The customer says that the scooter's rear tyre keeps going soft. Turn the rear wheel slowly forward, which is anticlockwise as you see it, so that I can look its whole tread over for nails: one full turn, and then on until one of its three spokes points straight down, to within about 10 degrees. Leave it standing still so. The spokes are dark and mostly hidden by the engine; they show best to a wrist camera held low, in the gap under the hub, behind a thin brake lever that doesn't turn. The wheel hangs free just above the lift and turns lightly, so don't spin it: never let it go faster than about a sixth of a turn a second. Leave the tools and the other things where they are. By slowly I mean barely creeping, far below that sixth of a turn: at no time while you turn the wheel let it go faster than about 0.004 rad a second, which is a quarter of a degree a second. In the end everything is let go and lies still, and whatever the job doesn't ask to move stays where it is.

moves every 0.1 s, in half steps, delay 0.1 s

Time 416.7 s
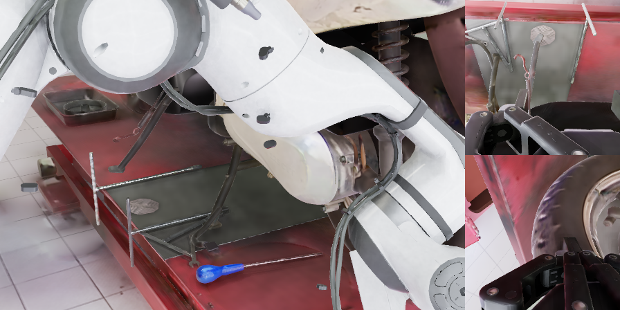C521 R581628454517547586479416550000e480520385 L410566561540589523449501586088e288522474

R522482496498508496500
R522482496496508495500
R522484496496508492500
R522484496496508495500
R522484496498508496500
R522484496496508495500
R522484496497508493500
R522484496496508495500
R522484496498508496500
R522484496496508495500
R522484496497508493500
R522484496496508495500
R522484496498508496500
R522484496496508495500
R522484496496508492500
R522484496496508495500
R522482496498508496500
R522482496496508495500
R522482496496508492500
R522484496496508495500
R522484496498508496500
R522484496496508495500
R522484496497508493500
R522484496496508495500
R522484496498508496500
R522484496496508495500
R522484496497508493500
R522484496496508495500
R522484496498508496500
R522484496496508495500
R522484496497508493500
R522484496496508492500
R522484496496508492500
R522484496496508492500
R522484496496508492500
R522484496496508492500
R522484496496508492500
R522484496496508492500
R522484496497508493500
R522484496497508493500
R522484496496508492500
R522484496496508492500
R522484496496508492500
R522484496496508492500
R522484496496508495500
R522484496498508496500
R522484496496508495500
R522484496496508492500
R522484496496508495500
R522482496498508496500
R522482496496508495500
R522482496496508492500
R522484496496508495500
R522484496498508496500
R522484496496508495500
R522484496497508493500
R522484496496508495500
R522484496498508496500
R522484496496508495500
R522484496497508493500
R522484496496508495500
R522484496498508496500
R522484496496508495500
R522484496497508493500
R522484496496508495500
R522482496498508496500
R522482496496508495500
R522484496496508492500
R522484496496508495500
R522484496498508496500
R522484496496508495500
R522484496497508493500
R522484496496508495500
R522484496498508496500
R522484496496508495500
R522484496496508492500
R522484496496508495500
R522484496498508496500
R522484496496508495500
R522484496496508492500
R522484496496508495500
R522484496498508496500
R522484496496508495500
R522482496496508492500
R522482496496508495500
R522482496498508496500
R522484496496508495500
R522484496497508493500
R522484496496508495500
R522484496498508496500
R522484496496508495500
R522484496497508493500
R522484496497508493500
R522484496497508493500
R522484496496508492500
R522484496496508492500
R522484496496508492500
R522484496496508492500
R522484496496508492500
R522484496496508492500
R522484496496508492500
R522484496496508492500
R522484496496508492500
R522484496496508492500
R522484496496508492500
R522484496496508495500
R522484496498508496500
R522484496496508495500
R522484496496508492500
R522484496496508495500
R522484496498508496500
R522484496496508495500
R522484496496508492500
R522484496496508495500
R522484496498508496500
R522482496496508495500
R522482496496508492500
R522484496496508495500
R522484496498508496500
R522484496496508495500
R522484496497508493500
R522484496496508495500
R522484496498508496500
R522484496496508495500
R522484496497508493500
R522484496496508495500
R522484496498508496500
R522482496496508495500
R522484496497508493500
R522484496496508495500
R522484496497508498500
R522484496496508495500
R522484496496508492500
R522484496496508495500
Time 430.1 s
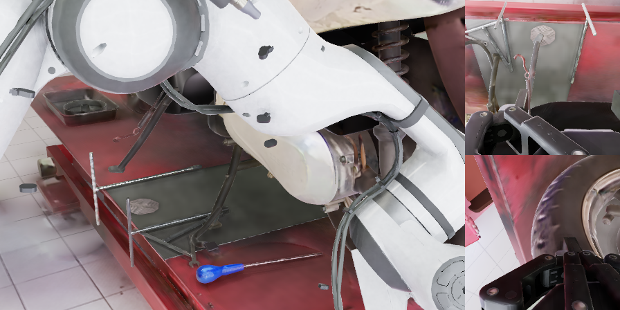C521 R581627453517547586479416550000e480520384 L410566561540589523449501586088e288522474

R522484496496508495500
R522484496496508495500
R522484496496508492500
R522484496496508495500
R522484496498508496500
R522484496496508495500
R522484496496508492500
R522484496496508495500
R522484496496508495500
R522484496496508495500
R522484496496508492500
R522484496496508495500
R522484496498508496500
R522484496496508495500
R522484496496508492500
R522484496496508495500
R522484496496508495500
R522484496496508495500
R522484496496508492500
R522484496496508492500
R522484496496508492500
R522484496496508492500
R522484496496508492500
R522484496496508492500
R522484496496508492500
R522484496496508492500
R522484496496508492500
R522484496496508492500
R522484496496508492500
R522484496496508492500
R522484496496508492500
R522484496496508492500
R522484496496508495500
R522484496498508496500
R522484496496508495500
R522482496496508492500
R522482496496508495500
R522484496498508496500
R522484496496508495500
R522484496496508492500
R522484496496508495500
R522484496498508496500
R522484496496508495500
R522484496496508492500
R522484496496508495500
R522484496498508496500
R522484496496508495500
R522484496496508492500
R522484496496508495500
R522482496498508496500
R522484496496508495500
R522484496496508492500
R522484496496508495500
R522484496498508496500
R522484496496508495500
R522484496496508492500
R522484496496508495500
R522482496498508496500
R522482496496508495500
R522484496496508492500
R522484496496508495500
R522484496498508496500
R522484496496508495500
R522484496496508492500
R522484496496508495500
R522484496498508496500
R522484496496508495500
R522484496496508492500
R522484496496508495500
R522484496496508495500
R522484496496508495500
R522484496496508492500
R522484496496508495500
R522484496498508496500
R522484496496508495500
R522484496496508492500
R522484496496508495500
R522484496496508495500
R522484496496508495500
R522484496496508492500
R522484496496508492500
R522484496496508492500
R522484496496508492500
R522484496496508492500
R522484496496508492500
R522484496496508492500
R522484496496508492500
R522484496496508492500
R522484496496508492500
R522484496496508492500
R522484496496508492500
R522484496496508492500
R522484496496508492500
R522484496496508495500
R522484496498508496500
R522484496496508495500
R522484496496508492500
R522484496496508495500
R522484496496508495500
R522482496496508495500
R522484496496508492500
R522484496496508495500
R521484497498508496500
R521484497496508495500
R521484497496508492500
R522484496496508495500
R522484496498508496500
R522484496496508495500
R522484496496508492500
R522484496496508495500
R522484496498508496500
R522484496496508495500
R522484496496508492500
R522484496496508495500
R522484496496508495500
R522484496496508495500
R522484496496508492500
R522484496496508495500
R522484496498508496500
R522484496496508495500
R522484496496508492500
R522484496496508495500
R522482496496508495500
R522482496496508495500
R522484496496508492500
R521484497496508495500
R521484497498508496500
R521484497496508495500
R521484497496508492500
R521484497496508495500
R521484497498508496500
R521484497496508495500
R521484497496508492500
R521484497496508495500
R521484497498508496500
R521484497496508495500
R521484497496508492500
R521484497496508495500
R521484497498508496500
R522484496496508495500
R522482496496508492500
R521484497496508492500
R521484497496508492500
R521484497496508492500
R521484497496508492500
R521484497496508492500
R521484497496508492500
R521484497496508492500
R521484497496508492500
R521484497496508492500
R521484497496508492500
R521484497496508492500
R521484497496508492500
R521484497496508492500
R521484497496508495500
R521484497498508496500
R521484497496508495500
R521484497496508492500
R521484497496508495500
R521482497498508496500
R522482496496508495500
R522482496496508492500
R522482496496508495500
R521484497498508496500
R521484497496508495500
R523484499497508493500
R523484499496508495500
R521484497498508496500
R521484497496508495500
R521484497497508493500
R521484497496508495500
R521484497498508496500
R521484497496508495500
R521484497497508493500
R521484497496508495500
R521484497498508496500
R521482497496508495500
R522484496497508493500
R521482497496508495500
R521482497498508496500
R521482497496508495500
R521482497496508492500
R521482497496508495500
R521482497498508496500
R521484497496508495500
R521484497497508493500
R521482497496508495500
R522482496498508496500
R522482496496508495500
R521484497497508493500
R521484497496508495500
R523484499498508496500
R523484499496508495500
R521484497497508493500
R521484497496508495500
R521484497498508496500
R521484497496508495500
R521484497497508493500
R521484497496508495500
R521482497498508496500
R521482497496508495500
R521484497497508493500
R521484497496508492500
R521484497496508492500
R521484497496508492500
R521484497497508493500
R521484497497508493500
R521484497497508493500
R521484497496508492500
R521484497496508492500
R521484497496508492500
R521484497496508492500
R521484497496508492500
R521484497496508492500
R521484497496508492500
R521484497496508495500
R521482497498508496500
R521482497496508495500
R521482497496508492500
R521482497496508495500
